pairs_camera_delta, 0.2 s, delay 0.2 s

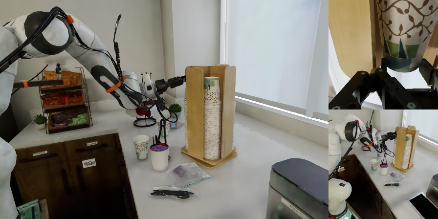R 112 -152 917, 96 -29 -5, -4 -28 96, 53. Camera 527, -6 -96 -28

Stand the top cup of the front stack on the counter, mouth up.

position x=-2 y=-17 z=-4 rotation rx=-0.6 ry=-0.5 rz=+1.3 grip=+1
